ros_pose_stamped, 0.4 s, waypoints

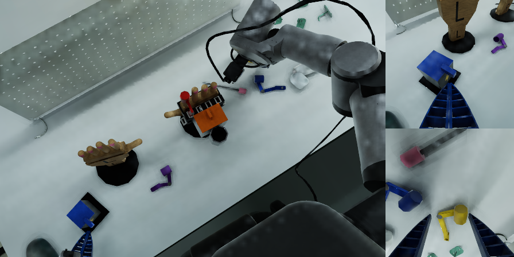R 459 -364 22, 6 -18 -98, 94 34 -1, 66. L 256 285 77, 64 -51 -57, -62 -79 0, 0. Camera 189 9 1055, 17 -10 -98, -53 -85 0
right_pose: {position: {x: 0.4591, y: -0.3639, z: 0.0221}, orientation: {x: 0.571, y: 0.815, z: -0.057, w: 0.077}}
right_gripper: {position: 0.0659}
left_pose: {position: {x: 0.2560, y: 0.2852, z: 0.0767}, orientation: {x: 0.839, y: -0.289, z: 0.436, w: 0.151}}
left_gripper: {position: 0.0000}

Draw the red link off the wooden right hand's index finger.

right_pose: {position: {x: 0.4385, y: -0.3033, z: 0.1204}, orientation: {x: 0.607, y: 0.789, z: 0.080, w: -0.056}}
right_gripper: {position: 0.0669}
left_pose: {position: {x: 0.2559, y: 0.2851, z: 0.0768}, orientation: {x: 0.839, y: -0.289, z: 0.436, w: 0.151}}
